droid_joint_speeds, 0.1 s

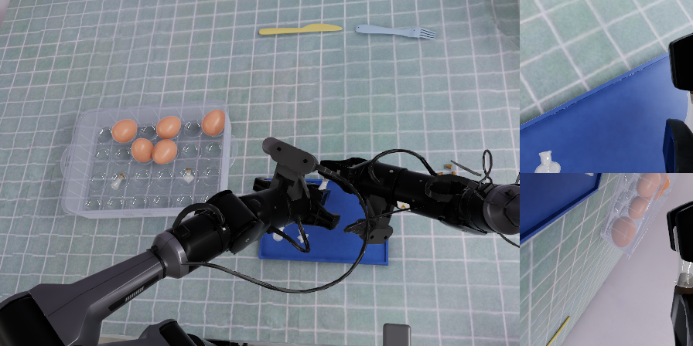R joints 43 105 -43 -31 -46 -98, 287 75 121, 40 86 -33, -23 44 87, 0. L joints -44 75 -38 10 20 -20, 253 89 104, 46 -42 -78, -50 -85 16, 14. Camera -30 7 863, 38 21 -90, 6 -98 -21

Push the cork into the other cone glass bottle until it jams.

[0.01, -0.01, 0.01, 0.02, 0.00, -0.01, 1.00, 0.00, 0.00, 0.00, -0.01, -0.01, 0.00, 0.91]
